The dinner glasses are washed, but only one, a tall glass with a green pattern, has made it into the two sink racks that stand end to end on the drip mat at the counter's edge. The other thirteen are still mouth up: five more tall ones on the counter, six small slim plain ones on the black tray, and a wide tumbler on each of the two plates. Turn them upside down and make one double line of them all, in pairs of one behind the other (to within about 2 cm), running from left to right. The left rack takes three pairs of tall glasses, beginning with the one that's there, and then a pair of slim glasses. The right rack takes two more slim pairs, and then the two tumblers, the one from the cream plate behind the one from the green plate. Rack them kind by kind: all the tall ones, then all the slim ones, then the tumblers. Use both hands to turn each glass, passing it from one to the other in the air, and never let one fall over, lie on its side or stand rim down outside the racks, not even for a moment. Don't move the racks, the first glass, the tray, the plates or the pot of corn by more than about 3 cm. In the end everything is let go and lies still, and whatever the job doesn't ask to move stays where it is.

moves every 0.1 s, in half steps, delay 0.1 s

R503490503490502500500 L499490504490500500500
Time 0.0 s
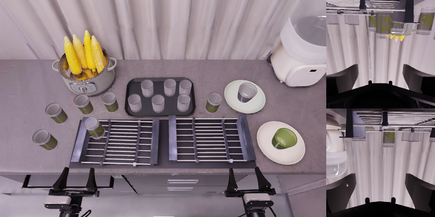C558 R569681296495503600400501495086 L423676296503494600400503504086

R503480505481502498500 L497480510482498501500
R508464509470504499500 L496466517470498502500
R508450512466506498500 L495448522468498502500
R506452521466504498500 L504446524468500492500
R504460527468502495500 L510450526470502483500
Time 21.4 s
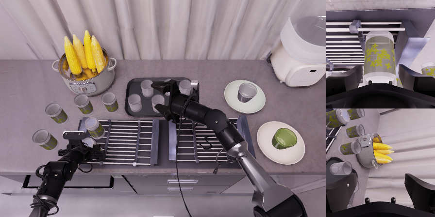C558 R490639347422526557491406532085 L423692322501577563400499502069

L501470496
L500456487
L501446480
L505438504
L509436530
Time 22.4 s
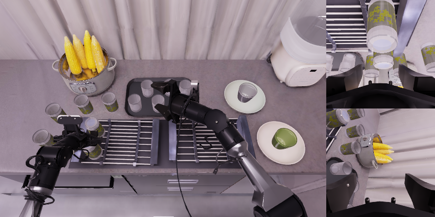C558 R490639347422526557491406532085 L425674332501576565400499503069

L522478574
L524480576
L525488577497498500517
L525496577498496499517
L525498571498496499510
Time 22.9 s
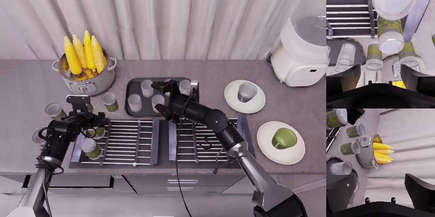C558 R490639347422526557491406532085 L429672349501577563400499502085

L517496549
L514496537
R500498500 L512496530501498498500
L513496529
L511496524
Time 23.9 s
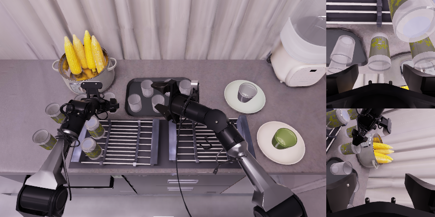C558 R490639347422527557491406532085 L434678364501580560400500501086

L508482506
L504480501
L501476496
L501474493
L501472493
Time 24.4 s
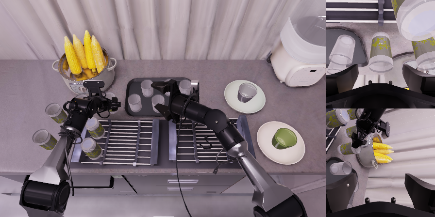C558 R490639347422526557491406532085 L435679366501580560400500501086

L499472492
L499472492
L501474493
L499478494
L500486497
L500494497
hold
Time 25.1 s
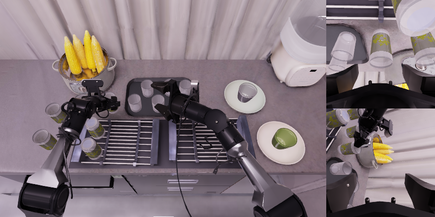C558 R490639347422527557491406532085 L435676365501579562400500501086

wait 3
L499526520
L497548539
L497564554
L495572563
L496562559
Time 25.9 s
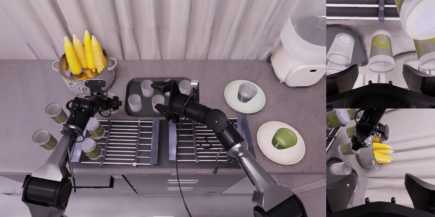C558 R490639347422527557491406532085 L435685370500580561400500501086

L496550553
L496538540
L495528532
R503500500 L495514522
R502500501 L496502515
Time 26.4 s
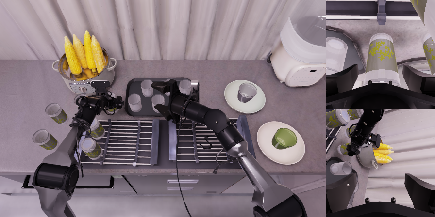C558 R490639347422527556491406532085 L435694377500580560400500501086

R503500503 L494494511503498500495
R505500504 L495492509504500498495
R505500504 L494494508503500500492
R505500504 L493496505503500500495
R505500504 L496496505503498500492
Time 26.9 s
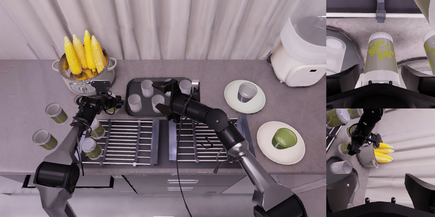C558 R491639347422527557491406532085 L434694378500580561400500501077

R505498504 L499496504501500498494
R503498505499500502500 L500498503501500498492
R503498505 L502498501501500498494
R502498504 L500500500500500500478
R502500504 L501500498500500500480
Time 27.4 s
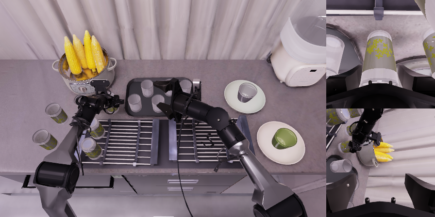C558 R492639348422527557490406532085 L434694379500579562400500501060

L501500498500500500488
R502498504 L501502498500500500488
L502484501503500500488
R500496503 L502466504506500499490
R499498502499498502500 L503442503
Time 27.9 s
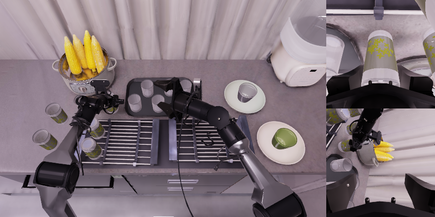C558 R492639349422528557490406533085 L434693379500579561400500501060

R499498502 L502418501506500499490
R499498502 L508406493507498488490
R499498502 L514402486509494476490
R497498503 L522404479509492464490
R497500503 L523404478509488454490
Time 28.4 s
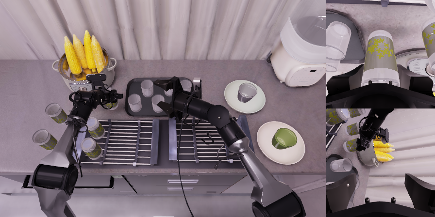C558 R492639350422527556491406533085 L436681377506578562400509498060

R496500502 L529410477510488449490
R496502502 L533416475510488446490
R493500502 L539424477508490445490
R493500502 L543434478507490444490
R492500501 L545442480507490444490
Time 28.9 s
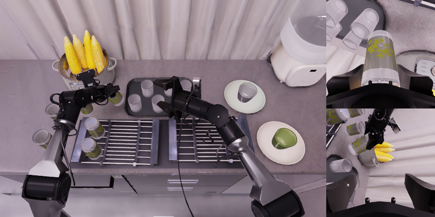C558 R492640351422528556491406533085 L442669373525571566409541490060

R490500500 L545444482507488444490
R487500500 L544442484507488441490
R489498501 L541442484507488441490
R489498501 L539444483504488441490
R490498502 L538446482502488440490
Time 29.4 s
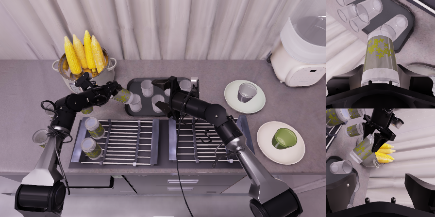C558 R490640350421528555491406534085 L450663369542559569429568484060

R489498501 L536446481499488440490
R489498501 L536448478498486439490
R487500503 L535448476498486439490
R487498503 L533450475495488439490
R487498503 L536450475495490439490
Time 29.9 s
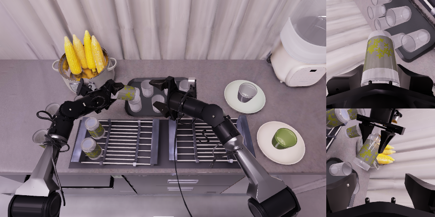C558 R488641351421528555491406534085 L456656365552545573457587477060

R489498501504502501500 L537452473492492440490
R489498501 L535454472493494442490
R489498501 L535458472492496447490
R492500501 L533462475494498454490
R492500501 L532466477493500461490
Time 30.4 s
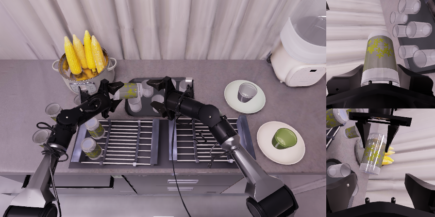C558 R486641351421527555491406533085 L459651361556531577486595471060

R494498501 L530470478495502465490
R494498501 L530472478495504468490
R494496501 L530472478495506468490
R493494499 L532472477495508468490
R494494501 L531476481496508473490
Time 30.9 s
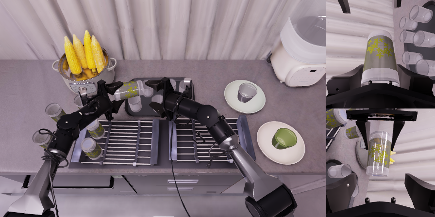C558 R484642351421527555491406533085 L461648359556525579502595469060

R497494500 L529478483498510480490
R500494500 L527482486499510486490
R500494500 L527484486499512486490
R500494500 L527486486499512486490
R500494500 L527486486497512487490
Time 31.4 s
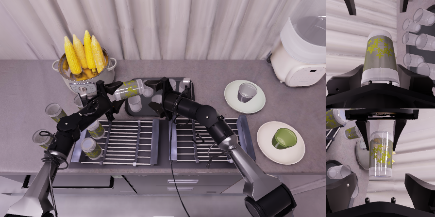C558 R484641351421527556491406533085 L461647359556523580506595469060

R500496500 L524488489499512489490
R501496498 L520492491499510494490
R501496498 L513492493501506496490
L507496498
hold
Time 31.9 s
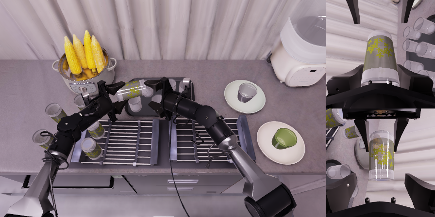C558 R484641351422527556491406533085 L464645357561521577509594468060

hold
hold
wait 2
R478500518
R455504536503502503500
R447512547
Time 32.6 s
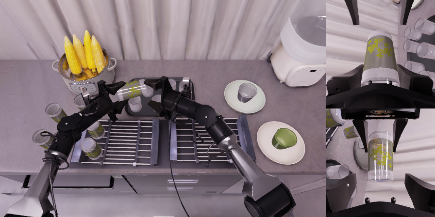C558 R482639353422525557492405531085 L464645357561520577509594468060

R447524547
R460528537
R470524530497500497500
R485514519
R494506511
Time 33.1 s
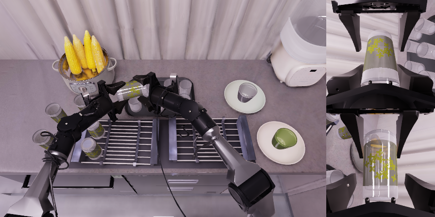C558 R473644359422526556492406532085 L464645357561520577509594468060

R499502502500500500483
R500500500500500500483
R500500500500500500491
hold
hold
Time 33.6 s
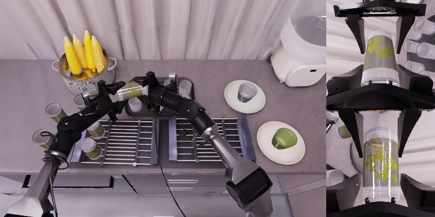C558 R473645360422526556492406532069 L464645357561520577509594468060

hold
R500500500500500500471
R500500500500500500471
R500498500500500500484
R500500500500500500485
R500500500500500500485
L499508502497500500527
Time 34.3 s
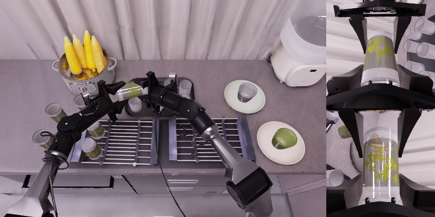C558 R473645360422526556492406532056 L464645357561520577509594468060

L499516502495502503527
R501488498503502503490 L497516500495502503519
R504468498506502505490 L496520499495500503500
R506468499506504505490 L483520489496500505500
R507468501506504505490 L470518476496498505500
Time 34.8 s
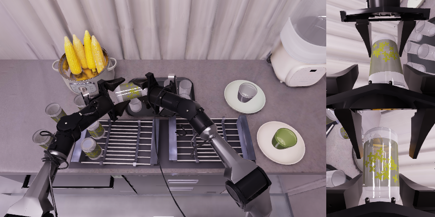C558 R472647360422528556491406533056 L465644357562520576509594468086

R507470503511502499490 L454514455495498503500
R509470505518498494490 L445510440495500503500
R507472503518498494490 L455514451493500502500
R500478503523494488490 L456528459492500509500
R494482501527492483490 L451540465490498515500
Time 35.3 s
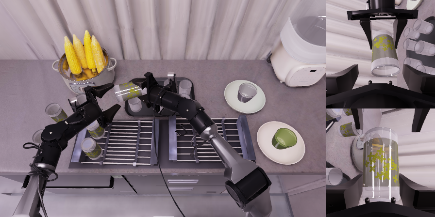C558 R472645360421527556486405526056 L456641347561519577509595469086

R485484496533490475490 L441554471488496524500
R479484491535488472490 L438560475489496530500
R473482486537486471490 L437568482489494532500
R471482485538484472490 L436570487488494534500
R470482483541482472490 L434572490488494537500
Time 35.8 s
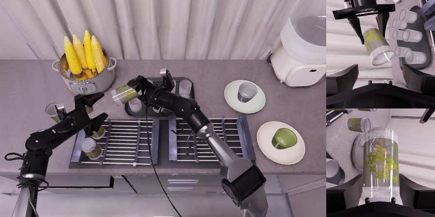C558 R467647358421532552465407505056 L445647341556532576492594467086

R471480482541482472490 L431572493487494538500
R473480483541484472490 L428572493488494540500
R473478483541486472490 L428570493488494540500
R471476482543486473490 L425568494488494540500
R472476480541484474490 L425566494488494540500
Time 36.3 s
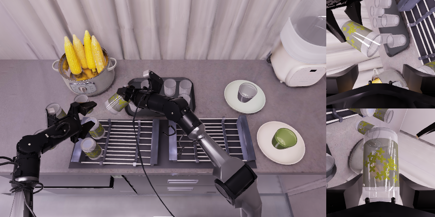C558 R460649353421539548446419477056 L433656338545549575469587462086

R472476480543484476490 L423564494489494542500
R474476481543484476490 L420562494489494542500
R473478483544486474490 L418558493489494542500
R473478483544486474490 L417554492489494542500
R474480481543486476490 L415554490489494542500
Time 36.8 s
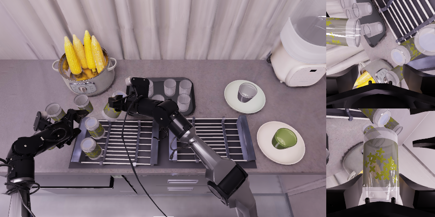C558 R454652348424546546436441451056 L421665334531563571447574457086

R474480484543484476490 L415552490489494545500
R473484486543484476490 L414550489489494545500
R472488487544484474490 L411548489489494545500
R472498490544486474490 L406544488489494545500
R469506493543486476490 L405542487489494548500
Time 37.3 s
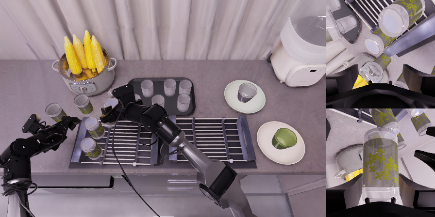C558 R447657344428553545435469431056 L408671330514574566430555454086

R469522500540486476490 L406540486489494548500
R467530506538486479490 L408538487491496546500
R476514511530492488490 L425532491492496535500
R479514516526494493490 L431530493494496533500
R479518519524494496490 L432528491494496533500
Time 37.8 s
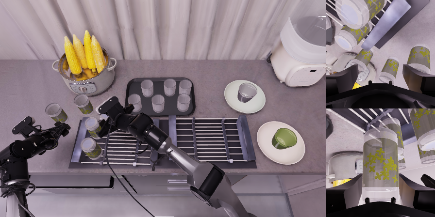C558 R442671342433560545439491421056 L397674327498579561420536452086

R477528522524494496490 L428530490492496535500
R482538519521496499490 L419530489490496541500
R487536516517498504490 L415528488489498542500
R493512515515500507490 L425526491493498538500
R496494512512500507490 L435524494495498532500
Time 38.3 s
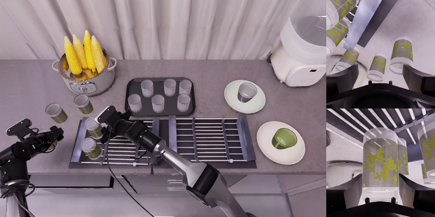C558 R439688343436563545442499419056 L388677323484581557415518451086

R497484510511500509490 L444522496496498527500
R498482509509500508490 L447518498494498526500
R497482507509502508490 L450516498495500525500
R497478507508502509490 L453516501497500523500
R498482509507502508490 L455516502498500522500
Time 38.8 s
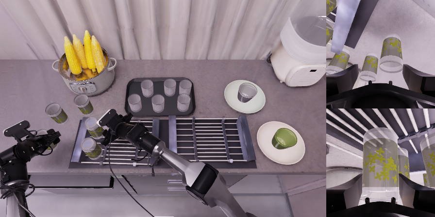C558 R439691344436563545442499418056 L384678321479581554414511451086

R498488506506500505490 L458516502498498522500
R501494506505500504490 L458516502496498520500
R501498506503500503490 L458514502496498520500
R502500504 L462514503498498519500
R503498505 L465514505499498517500
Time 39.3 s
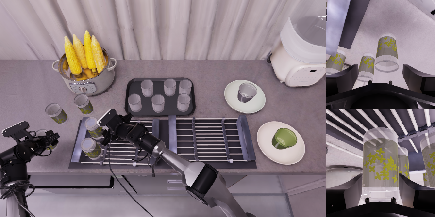C558 R439691344435562545443499418056 L381679320475581553413505451086

R503498505 L467514506500498516500
R503498505 L468512508501498514500
R503498505 L469512506500500513500
R503498505 L469512506499500514500
R503498505 L472510506500500513500
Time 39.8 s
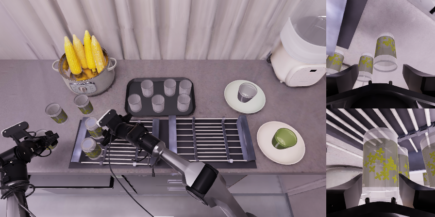C558 R439691344435561545443499418056 L380679320473580553413503451086

R505500504 L479508506500500510500
R505500504 L488504506
R503498503 L495500503
R503500503
hold
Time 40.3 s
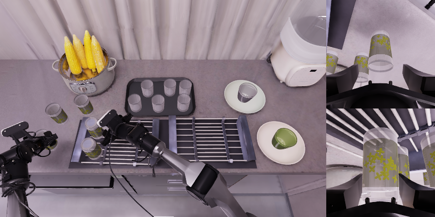C558 R439691344435561545442499418056 L377680321470579553413499451086

hold
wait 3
R502500501501500498515 L491522518
R502500501501500498515 L482544535
R502498501501500498511 L481546536
R497492500 L481546533
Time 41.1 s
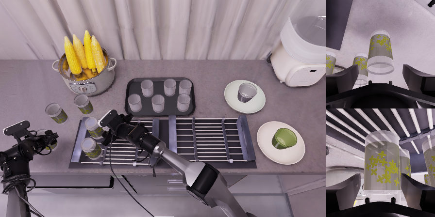C558 R440693344436562546442500418069 L375686325470580552413500451086

R494490498 L481544533
R498482496 L483538530
R502474494 L485532524
R510458488 L491516514
R518440481 L496504505
